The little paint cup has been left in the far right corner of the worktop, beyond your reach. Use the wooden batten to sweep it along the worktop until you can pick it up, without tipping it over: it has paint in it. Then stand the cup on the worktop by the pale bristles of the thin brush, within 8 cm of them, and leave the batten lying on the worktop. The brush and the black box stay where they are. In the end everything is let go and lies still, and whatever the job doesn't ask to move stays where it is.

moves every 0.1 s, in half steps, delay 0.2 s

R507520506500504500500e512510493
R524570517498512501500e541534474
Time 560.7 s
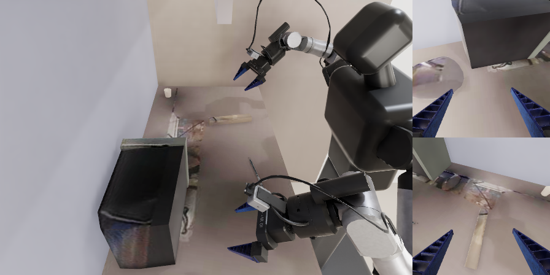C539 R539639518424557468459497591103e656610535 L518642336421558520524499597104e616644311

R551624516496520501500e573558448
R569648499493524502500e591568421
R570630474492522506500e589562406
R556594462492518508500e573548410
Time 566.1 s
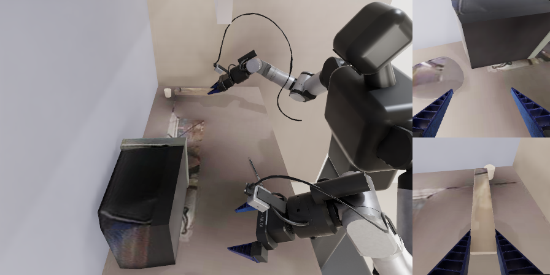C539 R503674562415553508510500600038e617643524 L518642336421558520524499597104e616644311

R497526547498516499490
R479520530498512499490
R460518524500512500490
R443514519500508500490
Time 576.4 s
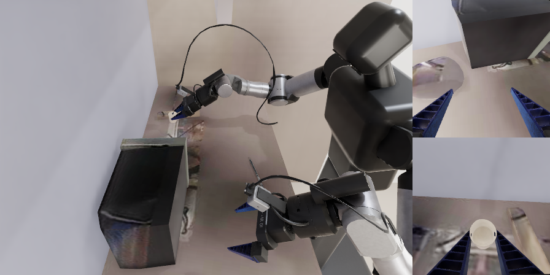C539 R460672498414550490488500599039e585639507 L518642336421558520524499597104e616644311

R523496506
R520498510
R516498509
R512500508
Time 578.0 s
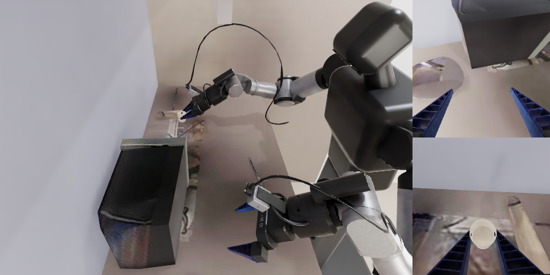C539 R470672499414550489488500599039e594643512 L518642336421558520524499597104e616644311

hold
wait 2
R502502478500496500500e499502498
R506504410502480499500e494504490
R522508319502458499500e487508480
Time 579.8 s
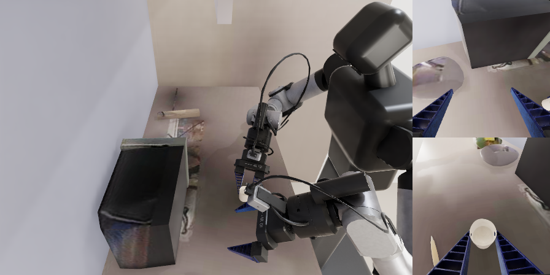C539 R544675381481550416402500522039e587648497 L518642336421558520524499597104e616644311

R512498493
R503500497
R503500497
R503500497
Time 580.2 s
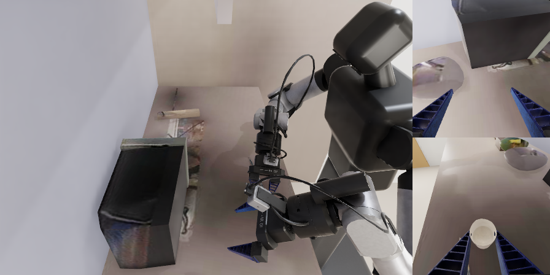C539 R550675378486550414401500516039e587648496 L518642336421558520524499597104e616644311

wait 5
R498514499
R498532501
R501536504
R501528502
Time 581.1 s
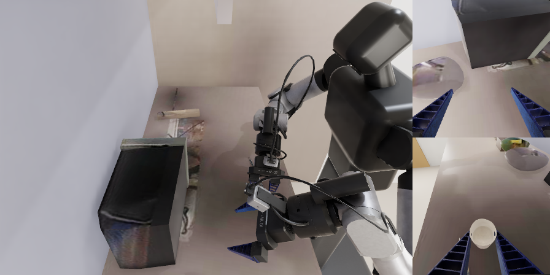C539 R550676378486549414401500516039e587649495 L518642336421558520524499597104e616644311

R500518500
R502514501
R502508501500502500533
R502504501500502500533
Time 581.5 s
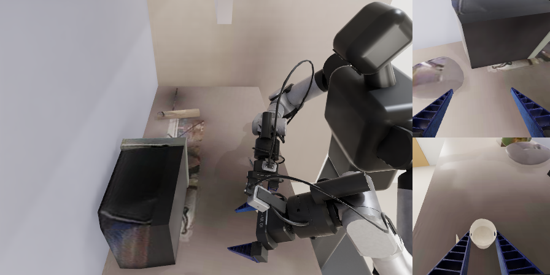C539 R550681378486550414401500516039e589650496 L518642336421558520524499597104e616644311

R502500501500500500522
R500500500500500500505
hold
hold
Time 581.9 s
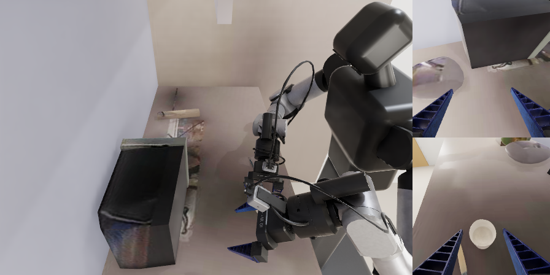C539 R550682378486550414401500516071e589650496 L518642336421558520524499597104e616644311

hold
R505460528500500500519
R510420555500500500519
R504398559501500502524
R506396554501500502515
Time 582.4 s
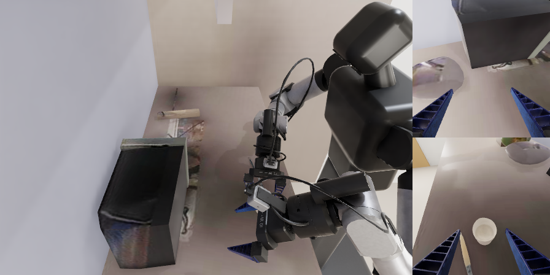C539 R551677382486550414401501516084e589648498 L518642336421558520524499597104e616644311

R502436532499500504508
R497480510
hold
hold
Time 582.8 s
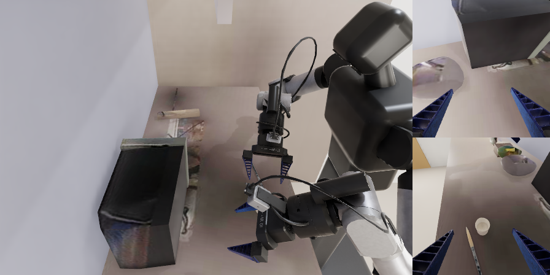C539 R552661390486550414401500516102e587641506 L518642336421558520524499597104e616644311

hold
hold
hold
hold
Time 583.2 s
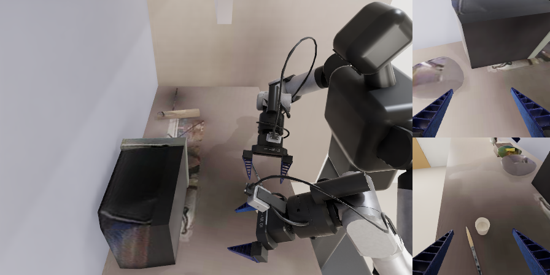C539 R552661390486550415401500516102e587641507 L518642336421558520524499597104e616644311

hold
hold
hold
hold
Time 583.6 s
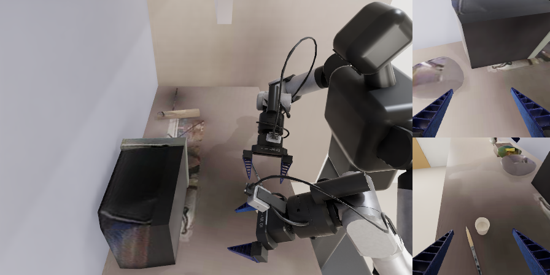C539 R552661390486550415401500517102e587641507 L518642336421558520524499597104e616644311

hold
hold
hold
hold
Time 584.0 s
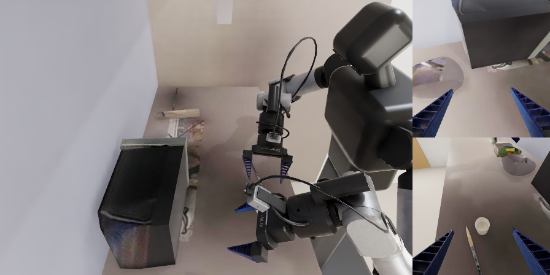C539 R552661390486550415401500517102e587641507 L518642336421558520524499597104e616644311

done
